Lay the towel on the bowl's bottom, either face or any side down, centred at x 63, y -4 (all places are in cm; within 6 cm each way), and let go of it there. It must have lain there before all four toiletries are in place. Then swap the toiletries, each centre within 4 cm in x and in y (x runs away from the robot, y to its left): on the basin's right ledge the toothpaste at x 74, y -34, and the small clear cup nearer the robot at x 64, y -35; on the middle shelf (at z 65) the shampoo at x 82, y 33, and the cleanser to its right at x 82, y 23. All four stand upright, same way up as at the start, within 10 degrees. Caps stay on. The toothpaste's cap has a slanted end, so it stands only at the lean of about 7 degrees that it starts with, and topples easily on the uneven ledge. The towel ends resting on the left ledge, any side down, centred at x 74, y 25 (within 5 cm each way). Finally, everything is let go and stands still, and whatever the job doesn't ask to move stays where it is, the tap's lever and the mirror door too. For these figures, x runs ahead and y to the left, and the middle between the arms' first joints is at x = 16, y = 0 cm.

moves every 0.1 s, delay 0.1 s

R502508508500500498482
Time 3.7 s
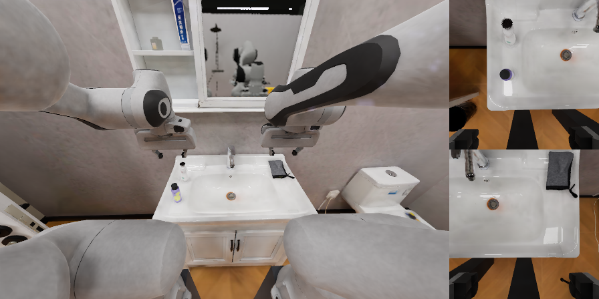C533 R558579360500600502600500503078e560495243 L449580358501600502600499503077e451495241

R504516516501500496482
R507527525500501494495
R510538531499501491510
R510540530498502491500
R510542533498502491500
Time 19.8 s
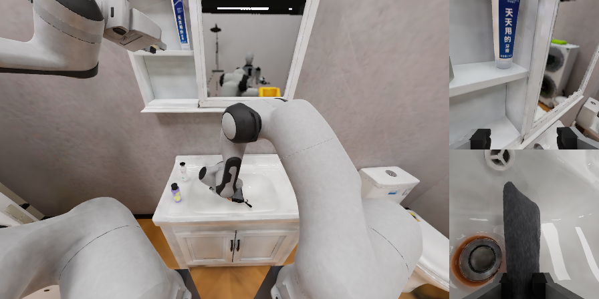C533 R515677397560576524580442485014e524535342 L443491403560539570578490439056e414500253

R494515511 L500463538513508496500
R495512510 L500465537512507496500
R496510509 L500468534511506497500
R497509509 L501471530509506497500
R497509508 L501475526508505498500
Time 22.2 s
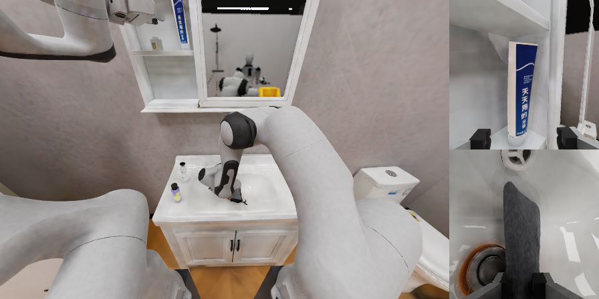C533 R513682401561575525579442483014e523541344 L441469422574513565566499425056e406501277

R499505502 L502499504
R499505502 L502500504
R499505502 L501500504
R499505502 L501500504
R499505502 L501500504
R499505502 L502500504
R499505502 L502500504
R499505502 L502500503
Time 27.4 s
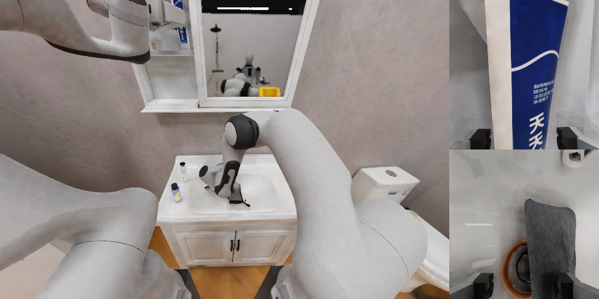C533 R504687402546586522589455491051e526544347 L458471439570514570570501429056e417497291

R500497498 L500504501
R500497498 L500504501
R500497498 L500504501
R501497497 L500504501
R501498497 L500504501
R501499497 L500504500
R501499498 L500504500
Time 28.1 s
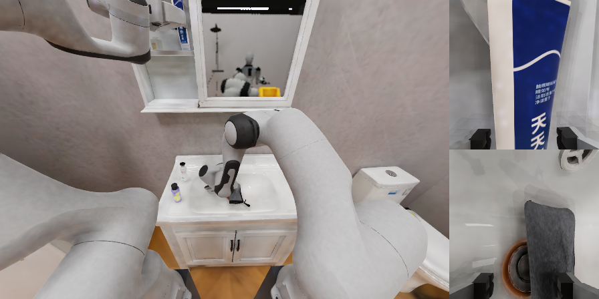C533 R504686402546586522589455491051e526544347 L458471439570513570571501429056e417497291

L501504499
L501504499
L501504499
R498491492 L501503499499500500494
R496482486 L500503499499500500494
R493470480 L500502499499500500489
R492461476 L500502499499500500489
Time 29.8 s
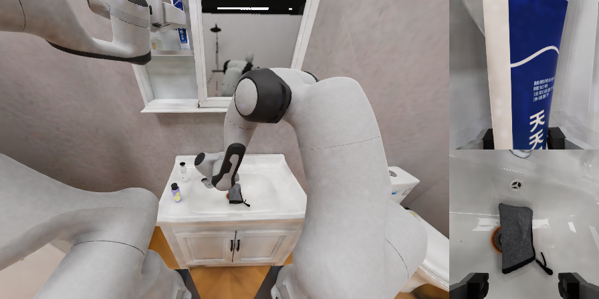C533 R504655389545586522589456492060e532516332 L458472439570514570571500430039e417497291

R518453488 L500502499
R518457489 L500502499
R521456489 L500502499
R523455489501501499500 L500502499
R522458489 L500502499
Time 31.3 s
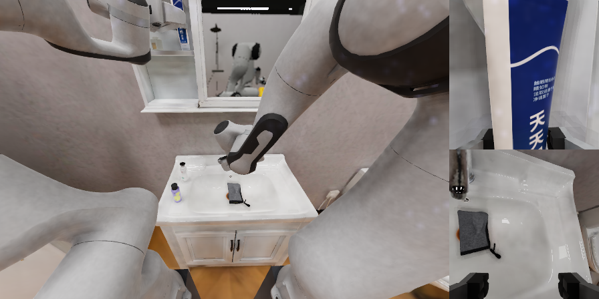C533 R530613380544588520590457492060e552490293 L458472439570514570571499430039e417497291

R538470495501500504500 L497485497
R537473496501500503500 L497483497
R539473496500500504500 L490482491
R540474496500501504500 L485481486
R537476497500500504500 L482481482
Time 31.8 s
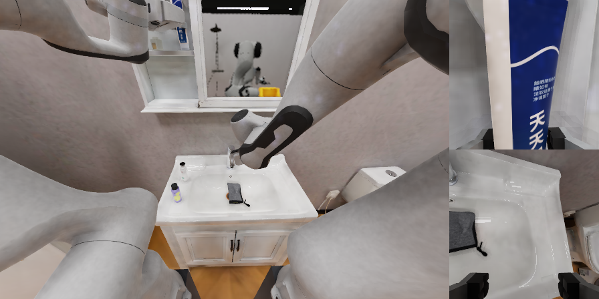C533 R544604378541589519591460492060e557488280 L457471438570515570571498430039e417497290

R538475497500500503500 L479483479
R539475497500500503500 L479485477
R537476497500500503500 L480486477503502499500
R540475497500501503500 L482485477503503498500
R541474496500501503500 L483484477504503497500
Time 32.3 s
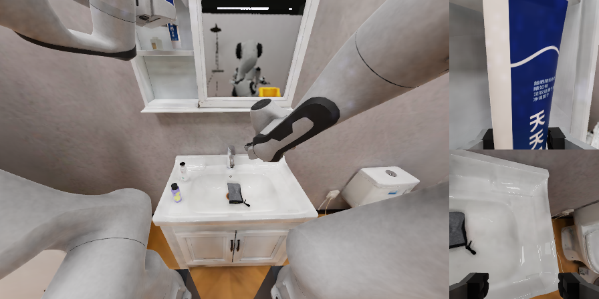C533 R558596377537591518593463493060e562488270 L450470433567518572573499432039e417496284

R539475496 L486483478504504497500
R540475495499501503500 L490483481505504497500
R541474495499501503500 L493483484505505497500
R539476495499501503500 L496483487505505496500
R541474496499501503500 L497483489505505496500
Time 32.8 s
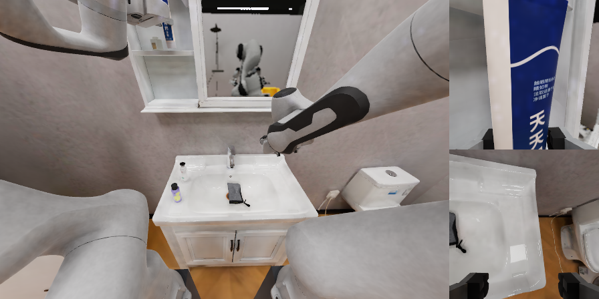C533 R572588376533593517594467493060e565490261 L446470429566519572574499433039e416496280

R542473497 L498483490505504497500
R540474499499501502500 L498482490505504497500
R541472500499501502500 L497482490505504497500
R542472500498501503500 L497482490505504497500
R540473500498501502500 L496482491505504497500
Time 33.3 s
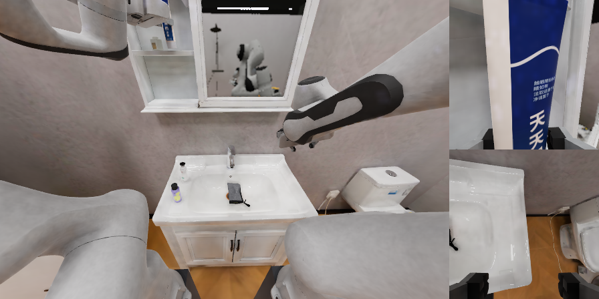C533 R586580374530594516595471494060e567491255 L447471429567519572574499432039e415496280

R543473500498501502500 L496482491505504497500
R544472499498501502500 L496482491505504497500
R542474499498502502500 L496482491505504497500
R543473499498502503500 L496482491505504497500
R544473499498502503500 L496483491505504497500
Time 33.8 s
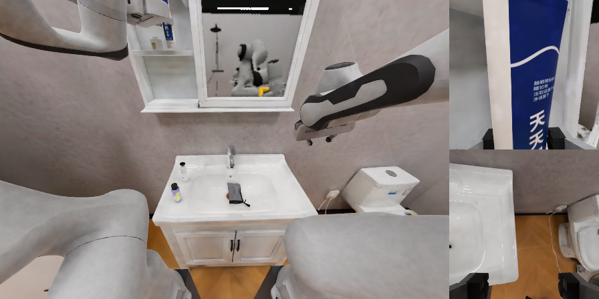C533 R601572373527595515596474494060e569492252 L447470428567519572573500432039e415496280

R542474500498501502500 L497486493504503497500
R544473500498501502500 L498490496503503498500
R545473500497502502500 L500494499502502499500
R543475500497502502500 L502496501
R546475501497502502500 L502497502
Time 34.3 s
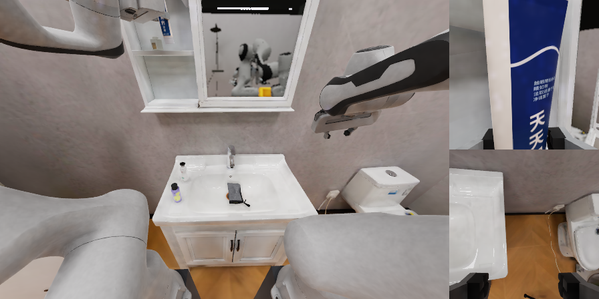C533 R615564372523596514597478495060e570493252 L445467426569515571572499430039e412498279

R548476502496502502500 L502497502
R546479503496502502500 L501497502
R545480504495502501500 L501497502
R542482506495502501500 L499497502
R537485506495502501500 L498497502
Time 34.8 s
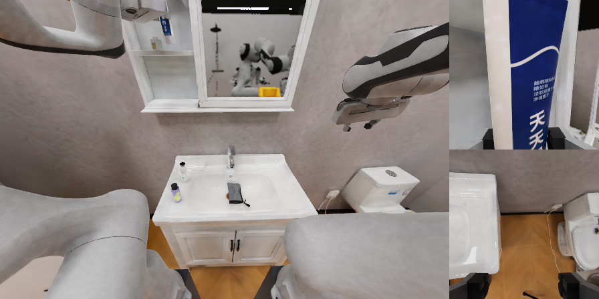C533 R628555370519597514598482495060e572493253 L446467426570515570571499430039e412498279

R533487507496503500500 L497498502
R528489507496503500500 L497498502
R521493506496502499500 L498499502
R518494506496502500500 L498499502
R517495505496502500500 L499499502
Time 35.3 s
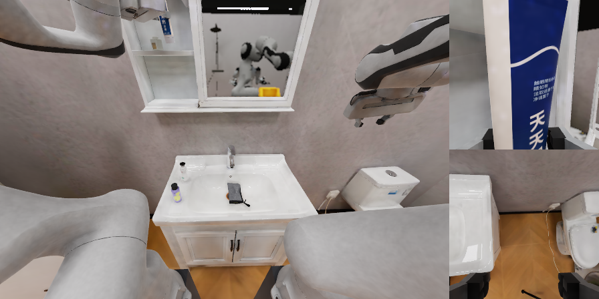C533 R636551370517598513598483495060e572492257 L446466426570514570571500430039e412498279

R517494505496502500500
R518493505496502500500
R518493505496502500500
R518493506497502500500
R516495506497502499500
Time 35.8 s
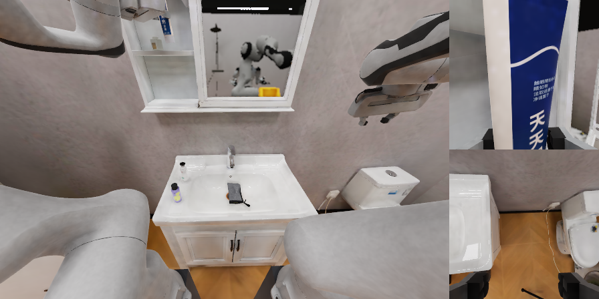C533 R639550370516598512599484495060e573491258 L446466426570514570571500430039e412498279

R513497506497502499500
R510498506496502499500
R509499506497502499500
R509498506497502499500
R509498506497502499500
R509498506497502499500
R509498506497502499500
R509498506497502499500
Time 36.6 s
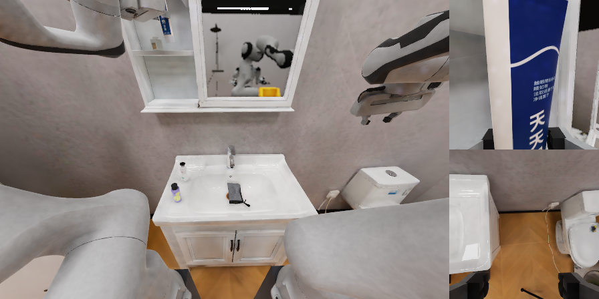C533 R640549370516598512599484495060e573491260 L446466426570514570571500430039e411498280

R508498506497502499500
R506499505
R503500503
hold
hold
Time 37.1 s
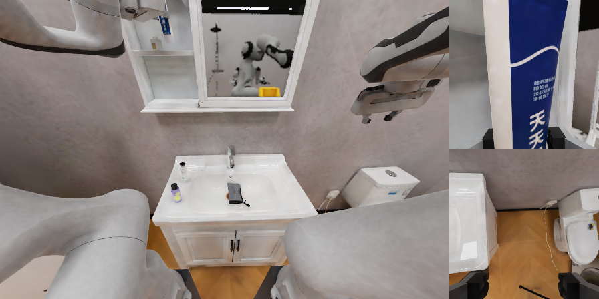C533 R643549372517598509598483495060e573490263 L446466426570514570571500430039e412498279

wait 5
R498499499
R498499499
hold
hold
hold
hold
L508506490497499502500
L516512480494497504500
L524518469491496507500
L529524462489494508500
L529529461487492509500
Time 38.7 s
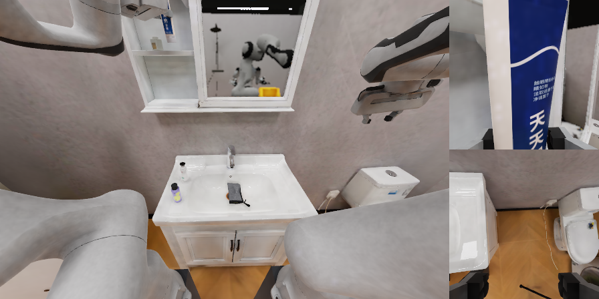C533 R643548371517598509598483494060e573490263 L450466422569518570571501429039e413497276

L521526470490493506500
L520527471490493506500
L521527470490492506500
L524528465489492507500
L520523468491493505500
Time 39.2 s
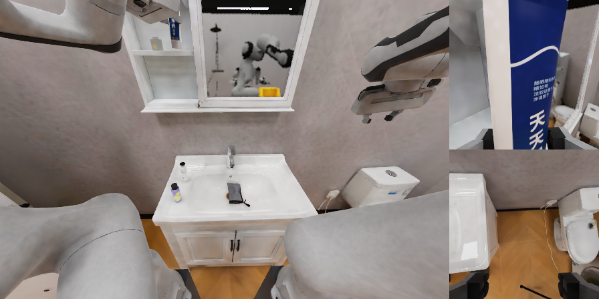C533 R643548371517598509598483494060e573490263 L460473411563533570574500433039e419495264

L520524465491494505500
L520525462490494506500
L522527457489494506500
L518523462491494505500
L518523461491494505500
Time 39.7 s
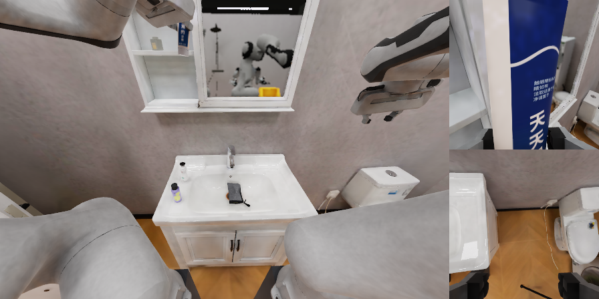C533 R642549371517598509598484494060e573490263 L469479401556546569578500437039e424495256

L519525460491493506500
L522528457490493507500
L517524464492493506500
L518525463492493506500
L518527463491492507500
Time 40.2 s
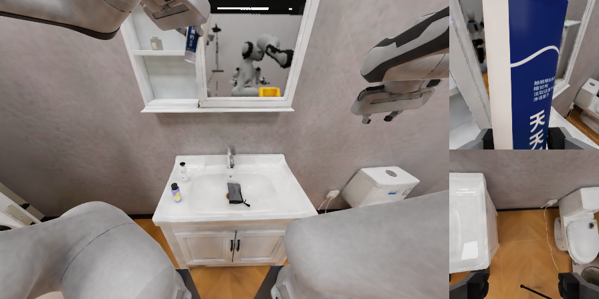C533 R642549371517598509598484494060e573490263 L478484390549557566580500440039e428496247

L521529460490492507500
L516525467492492506500
L518527468493492506500
L519530470493492507500
L522534468492491508500
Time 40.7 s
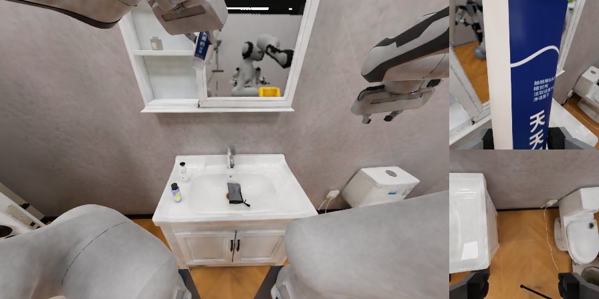C533 R642548371517598509598484494060e573490263 L487490379541568561583500444039e432498241

L517529474493492506500
L518531477494492506500
L519534479494492506500
L523539479494492507500
L518534483496492506500
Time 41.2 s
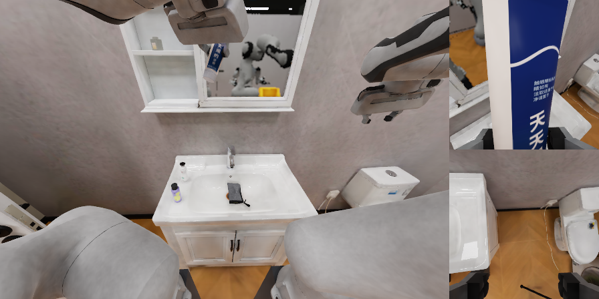C533 R642548371517598509598484494060e573490263 L497499371534576556585501447039e435498237

L519536488497492505500
L519538492497492505500
L522542494497493505500
L518536498498493504500
L520537505499494504500
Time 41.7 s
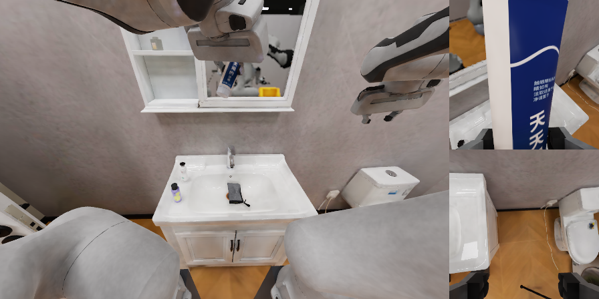C533 R642548371517598509598484494060e573490263 L507509365528581552586503449039e439498236

L522539512500494503500
L526544517500494503500
L522539517500494502500
L522540521500495502500
L522540524501495501500
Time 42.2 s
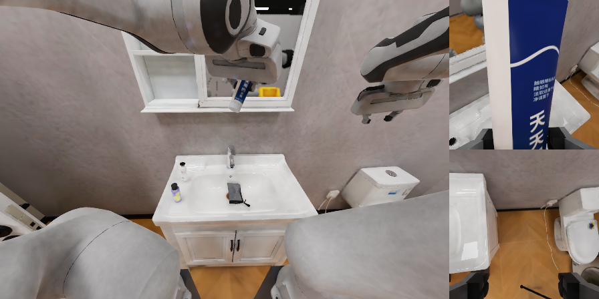C533 R642548371517598509598484494060e573490263 L516520366524583551587505451039e442497239

L524543527501495501500
L519538523501495501500
L520539524501496501500
L521540526502496500500
L523543528502496500500
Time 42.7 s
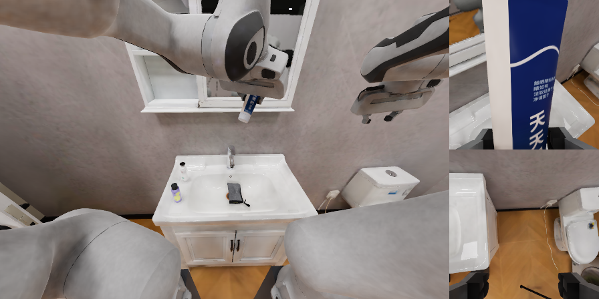C533 R642548371517598509598483494060e573490263 L525530371523583551587506451039e448493246

L519538524502496500500
L520540524502496500500
L521540525502496500500
L524542526502496500500
L520536523501497499500
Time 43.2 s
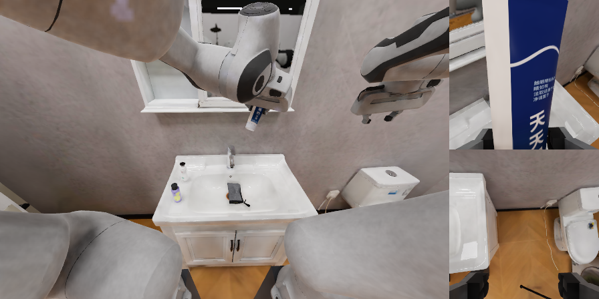C533 R642548371517598509598483494060e573490263 L532542378522582553588508452039e454490255

L521537524
L523537526
L527539529501497498500
L524533525501498498500
L526535526500498497500
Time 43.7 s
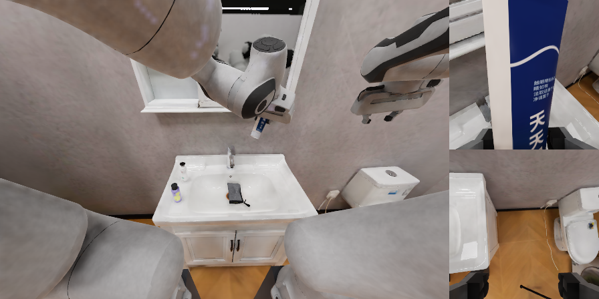C533 R642548371517598509598483494060e573490263 L540553384520581555588510453039e460489266

L526537527500498497500
L526536526500498497500
L529539527500499496500
L531541527500499496500
L525532522499499495500
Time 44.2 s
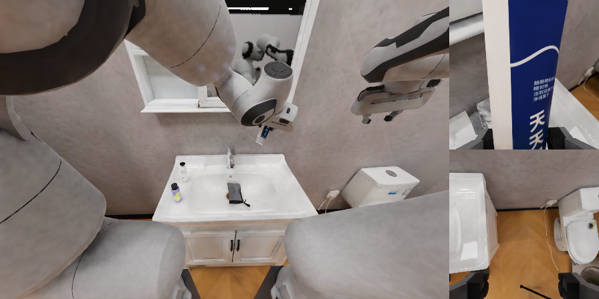C533 R642548371517598509598483494060e573490263 L547564391518579558588513455039e464489281

L527533522499499494500
L528535522499499494500
L523528517500499495500
L525533518500499495500
L527537519501499495500
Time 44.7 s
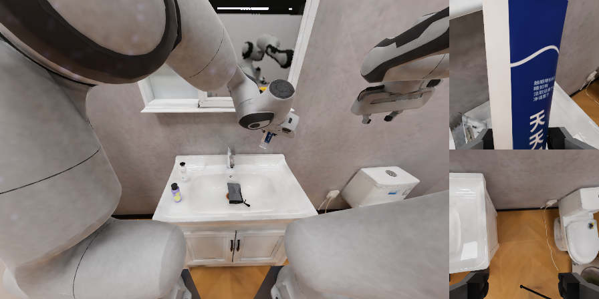C533 R642548371517598509598483494060e573490263 L554574398520577560589512455039e465493298

L525535516501498495500
L528540517501497495500
L529542519503497495500
L527539518503497495500
L528542519504497494500
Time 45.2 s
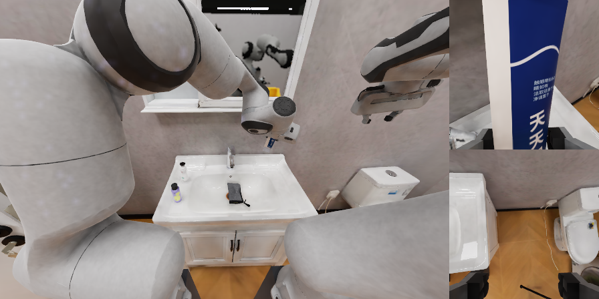C533 R642548371517598509598483494060e573490263 L561584404520573565590513458039e468499311

L529544519506497493500
L525539517506497493500
L526542517507496493500
L527543517509495492500
L523537514508496493500
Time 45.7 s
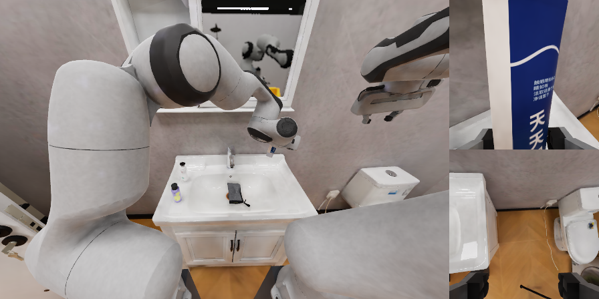C533 R643548371517598509598483494060e573490263 L568596410521564574592513463039e475507321

L524541514509496491500
L524544515511495490500
L519538512510495491500
L520542512511495491500
L520544512514495490500
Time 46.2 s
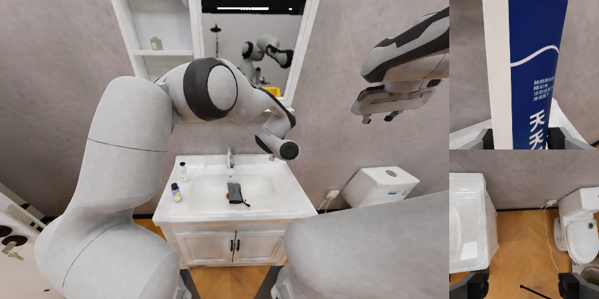C533 R643548371517598509598483494060e573490263 L575607416520549585595511471039e483517328

L521547514517494488500
L522552514518493487500
L521557513516494488500
L520560513514494489500
L515550511509496492500
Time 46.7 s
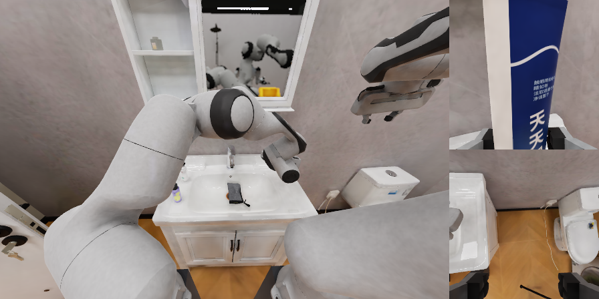C533 R642548371517598509598483494060e573490263 L580620420517524596598507481039e492530332

L512549510505498494500
L508546509503499495500
L505537507501500495500
L503536505500500496500
L503534503499500497500
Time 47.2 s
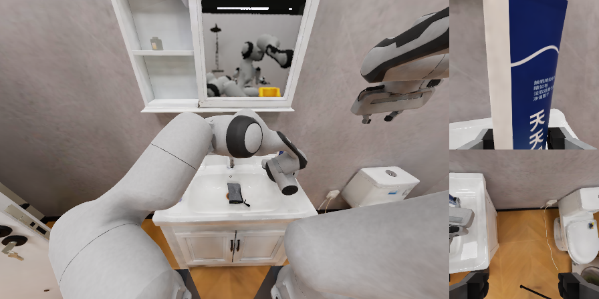C533 R642548371517598509598483494060e573490263 L583633424514515598599504485039e499544335

L503532501499500497500
L503530500499501497500
L502528499499501497500
L502526499499501497500
L501524499499501497500
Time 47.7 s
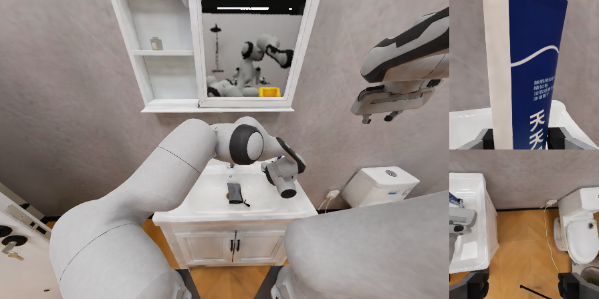C533 R642548371517598509598483494060e573490263 L584640424514515598599504485039e501550336

L501524499499501497500
L501524498499501497500
L501523498498500497500
L501520498498500497500
L500517498
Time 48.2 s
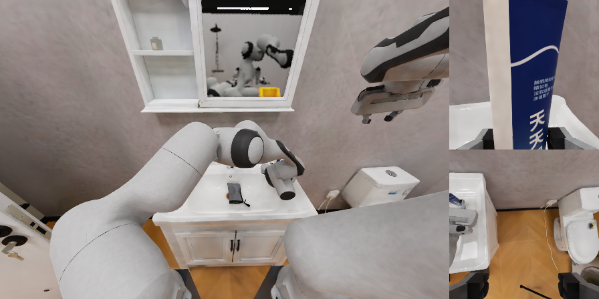C533 R642548371517598509598483494060e573490263 L584643425514514598599503485039e502553336

L500515498
L500514497
L500514497
L499515497
L499515497
L499515497
L499515497
L499515497
L499513497
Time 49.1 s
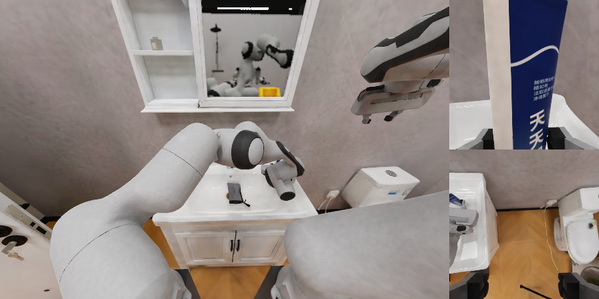C533 R642548371517598509598483494060e573490263 L584645425514515598599502485039e502554336

L500509498
L501504500
L501503500
L501503499
L501503499
L501503499
L501503499
L501503499
L501503499
L501503499
L501503499
L500503499
L500503499
L500503499
L500503499499501500514
L500503499499501500508
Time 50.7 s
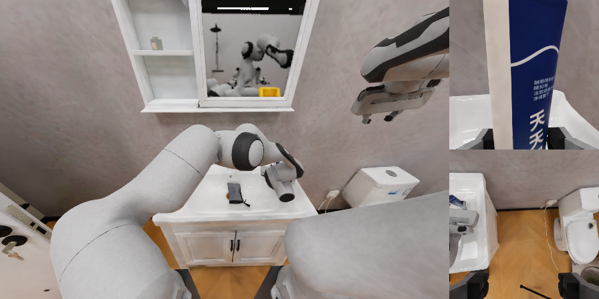C533 R642548371517598509598483494060e573490263 L584647424514515598599501485040e502556336

L500503499500501500505
hold
L500497502
L500495502
L499494502
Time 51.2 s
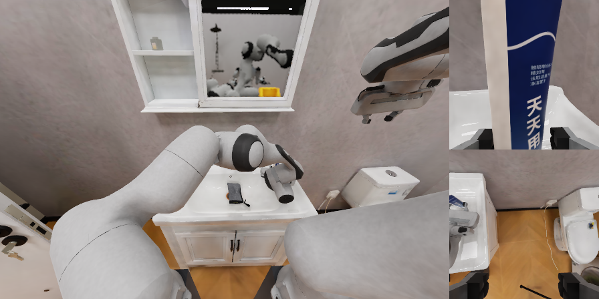C533 R642548371517598509598483494060e573490263 L584649424516515598599500484045e502557336

L499495502
L499495502500500501518
L499495502500499501518
L499495502500500501509
L499495502
